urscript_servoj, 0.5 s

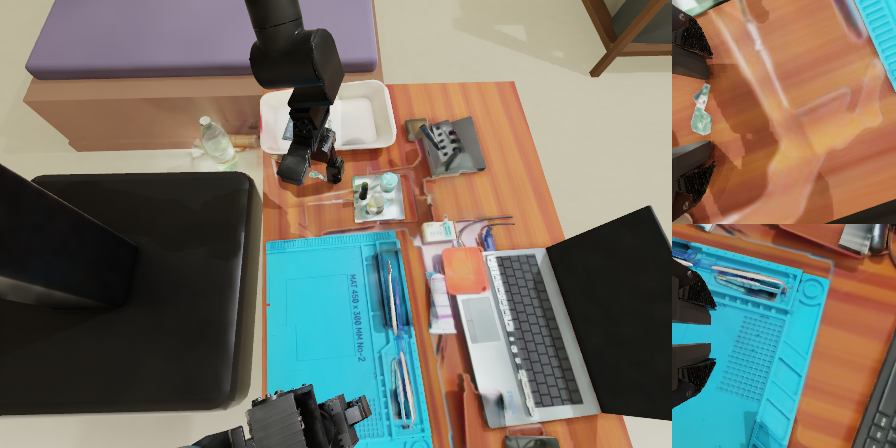R joints 6 -31 22 -96 -112 -6 -59, 346 -272 124, 25 0 -97, -92 -31 -24, 17. L joints -55 27 -125 -67 16 24 -22, 302 227 7, 0 0 -100, -94 33 0, 57. Camera 335 -202 714, 1 39 -92, 100 -3 0
servoj([0.1118, -0.5372, 0.3773, -1.6730, -1.9587, -0.1017, -1.0363]) # right
rq_move(203) # right
servoj([-0.9675, 0.4735, -2.1898, -1.1673, 0.2811, 0.4174, -0.3865]) # left
rq_move(80) # left

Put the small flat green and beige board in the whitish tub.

rq_move(200) # right
servoj([-0.9751, 0.4792, -2.1902, -1.1763, 0.2802, 0.4150, -0.3904]) # left
rq_move(130) # left
